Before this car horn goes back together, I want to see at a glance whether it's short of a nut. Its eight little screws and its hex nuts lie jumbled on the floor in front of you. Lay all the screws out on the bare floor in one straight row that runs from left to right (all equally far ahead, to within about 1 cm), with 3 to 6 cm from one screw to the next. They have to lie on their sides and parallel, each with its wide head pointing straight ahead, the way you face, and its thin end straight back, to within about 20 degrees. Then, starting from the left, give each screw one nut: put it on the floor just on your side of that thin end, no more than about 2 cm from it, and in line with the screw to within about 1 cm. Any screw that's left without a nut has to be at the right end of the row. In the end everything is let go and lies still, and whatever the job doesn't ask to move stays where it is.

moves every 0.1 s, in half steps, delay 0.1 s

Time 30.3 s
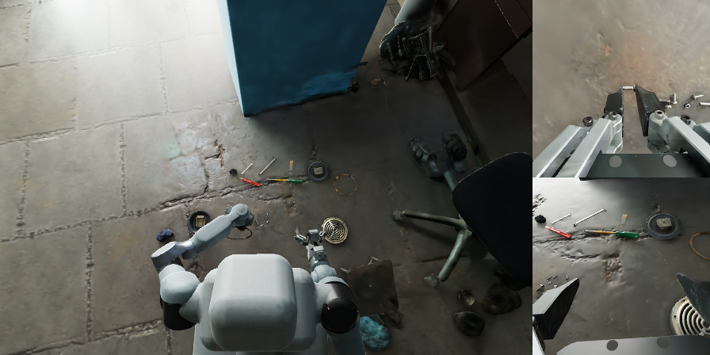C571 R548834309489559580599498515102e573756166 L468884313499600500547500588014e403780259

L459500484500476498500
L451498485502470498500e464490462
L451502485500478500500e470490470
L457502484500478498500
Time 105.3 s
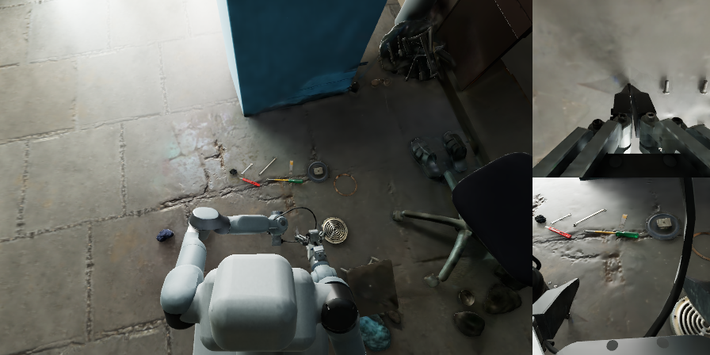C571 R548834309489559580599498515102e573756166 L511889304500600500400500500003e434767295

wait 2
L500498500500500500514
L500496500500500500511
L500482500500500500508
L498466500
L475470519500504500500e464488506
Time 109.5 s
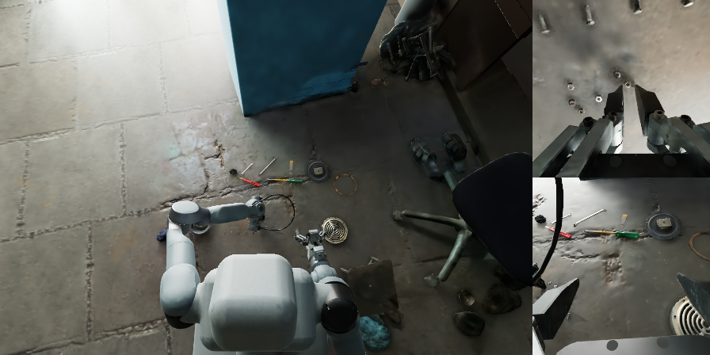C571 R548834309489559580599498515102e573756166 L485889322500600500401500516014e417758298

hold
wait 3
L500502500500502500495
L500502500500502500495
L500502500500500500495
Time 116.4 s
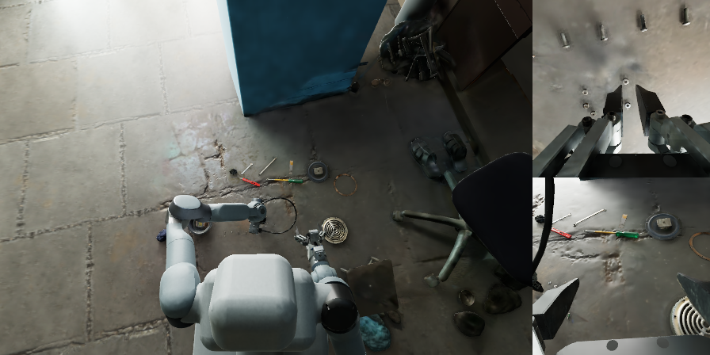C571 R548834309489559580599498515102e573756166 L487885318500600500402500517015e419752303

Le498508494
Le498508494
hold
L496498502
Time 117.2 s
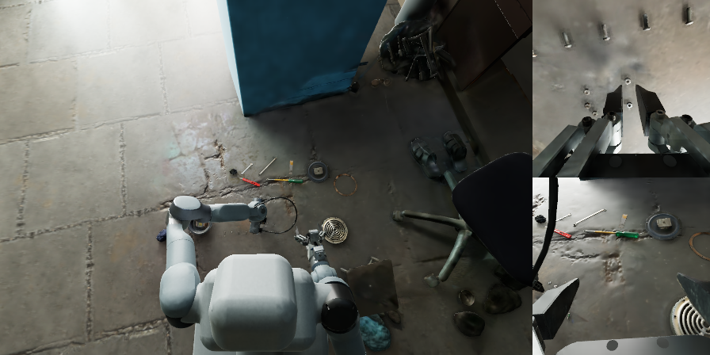C571 R548834309489559580599498515102e573756166 L488885318500600500401500517015e419753302

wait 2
L500506500
L502512500
L502518500
L504520496
L500520496
L500514496
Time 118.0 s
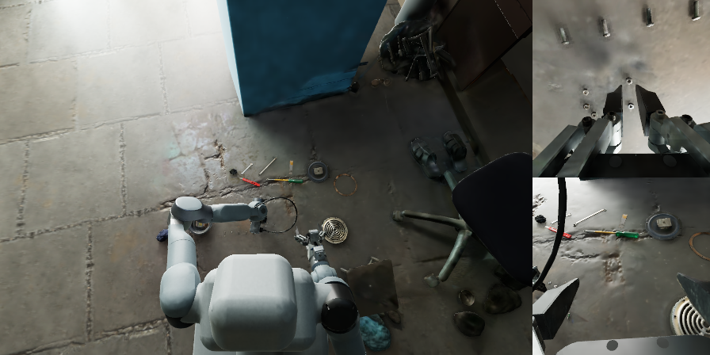C571 R548834309489559580599498515102e573756166 L488888319500600500401500517015e420755302

L500508496
L502504496e500510492
L502504496e500510492
L500504496
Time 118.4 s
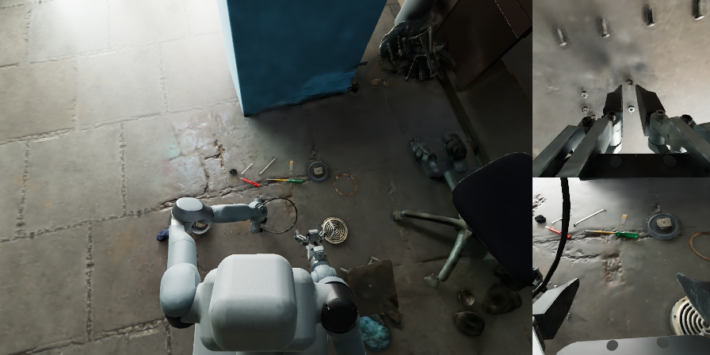C571 R548834309489559580599498515102e573756166 L488889319500600500402500517015e420756301

hold
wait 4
L500500500500500500495
L500502500500500500495
L500502500500500500495
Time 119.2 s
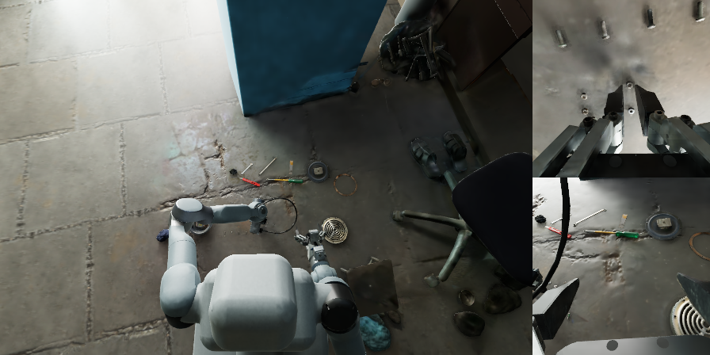C571 R548834309489559580599498515102e573756166 L488889319500600500401500517012e420756301

L502500498500500500495
L502500498500500500495
L502500500500500500495
L502500500500500500495
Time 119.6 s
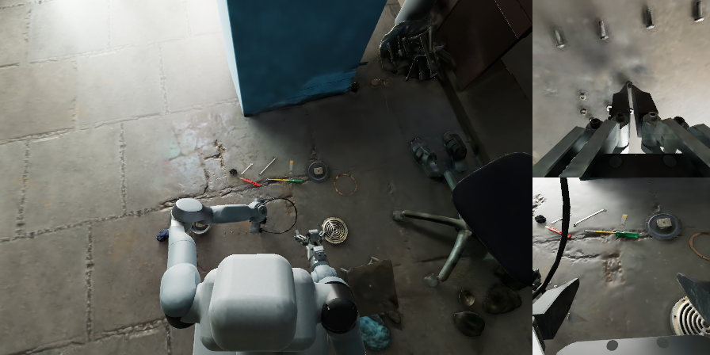C571 R548834309489559580599498515102e573756166 L488889319500600500401500517006e420756301

L502500500500500500495
L502480500
L502460500500500500507
L475464491
L449480481
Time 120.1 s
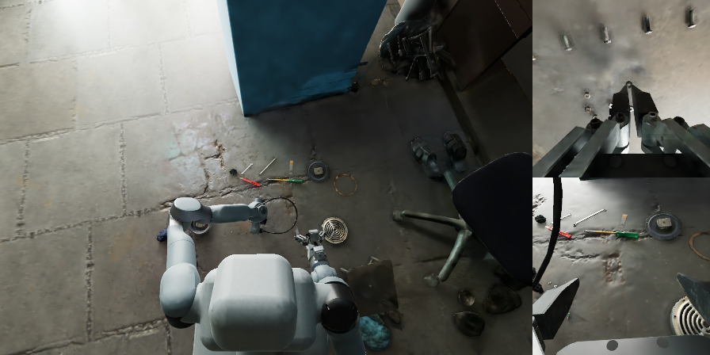C571 R548834309489559580599498515102e573756166 L487885317500600500401500517006e417755301

L436492472
L442494469
L440494469
L438496469
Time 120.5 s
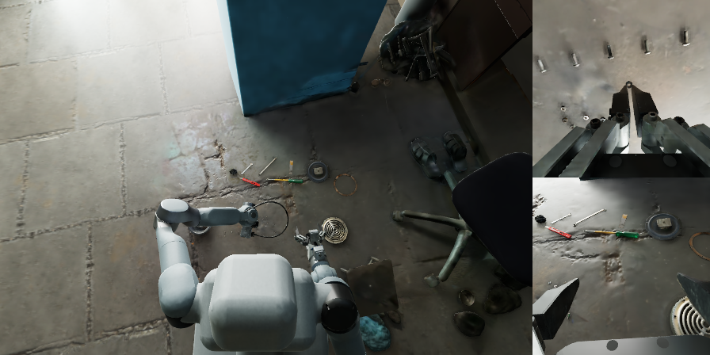C571 R548834309489559580599498515102e573756166 L476884312500600500401500517006e407751299

L440498471e458474492
L442500471e461474492
L438502473
L444504473
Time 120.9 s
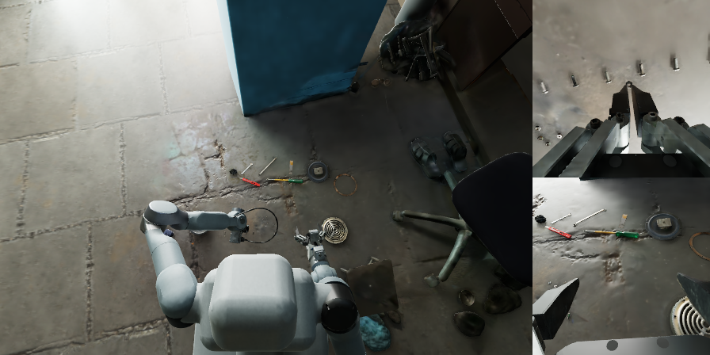C571 R548834309489559580599498515102e573756166 L463884306500600500401500517006e398747296

L457504478
L463506482
L469504486
L475504487
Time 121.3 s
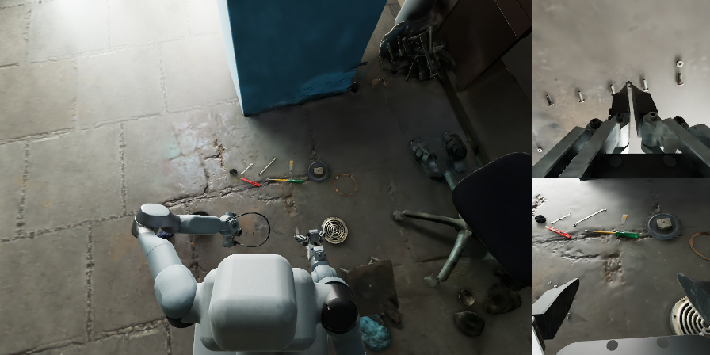C571 R548834309489559580599498515102e573756166 L455885302500600500401500517006e392745293

L479502489
L486502493
L492506496
L498512498
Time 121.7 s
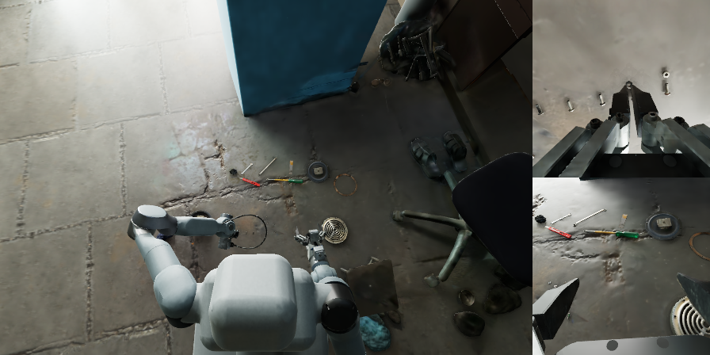C571 R548834309489559580599498515102e573756166 L452886300500600500401500517006e390745292

L498516500
L498516500
L496510502e510500507
L496504502e506496508
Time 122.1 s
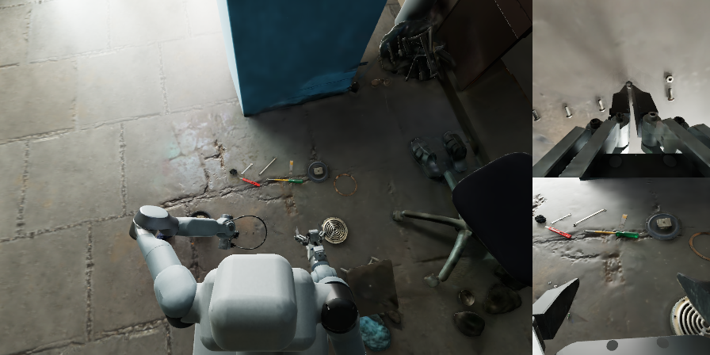C571 R548834309489559580599498515102e573756166 L452889299500600500401500517006e391746292

L496500506
L498500506
L498500504
L500498504
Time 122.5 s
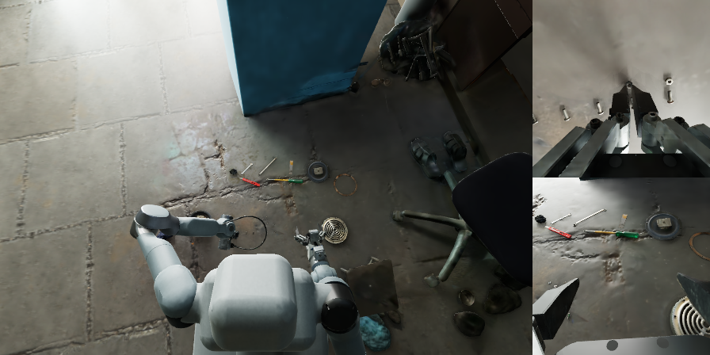C571 R548834309489559580599498515102e573756166 L451889299500600500401500517006e392746292

hold
hold
hold
hold
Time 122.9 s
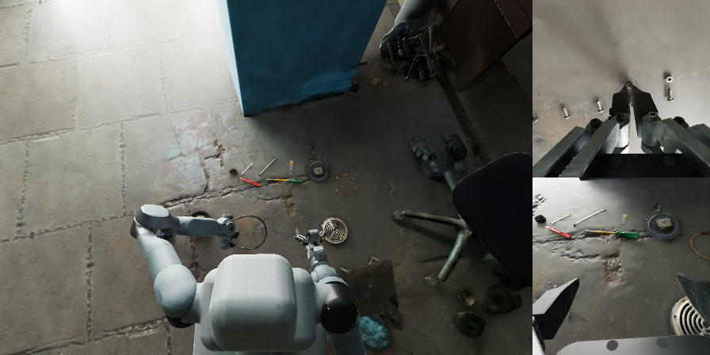C571 R548834309489559580599498515102e573756166 L451889300500600500401500517006e392746293

L500500500500500500514
L500498500500500500509
L500482500500500500505
L500468500
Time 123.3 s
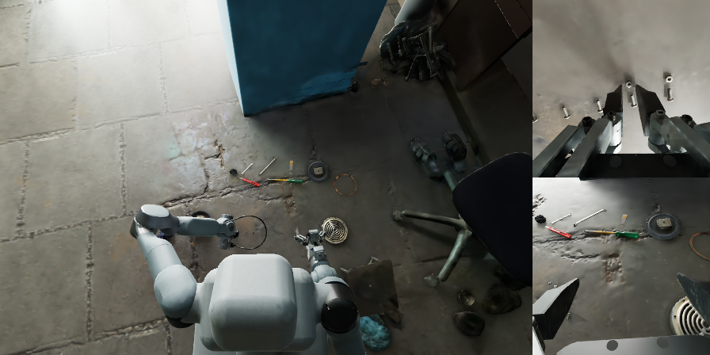C571 R548834309489559580599498515102e573756166 L451889300500600500401500517015e392746293

L523472517
L550484533
L567490548
L538494536
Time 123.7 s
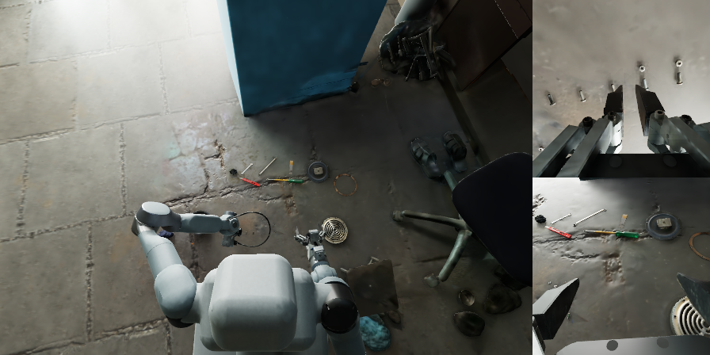C571 R548834309489559580599498515102e573756166 L458884303500600499401500517014e394745295

L534498534
L544498538
L565496546e558502533
L538498532e539498524
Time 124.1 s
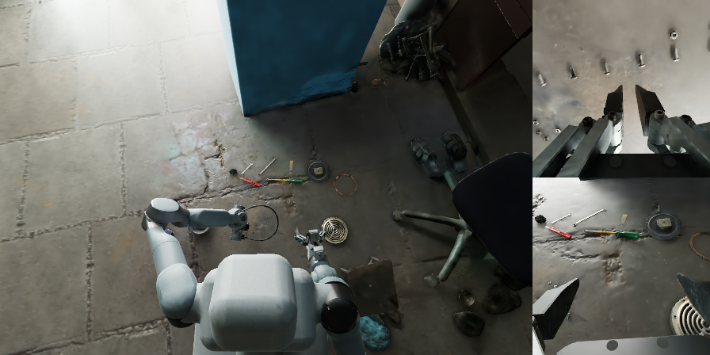C571 R548834309489559580599498515102e573756166 L467884310500600499401500517014e401746299

L534502536
L542506538
L559504543
L536504530
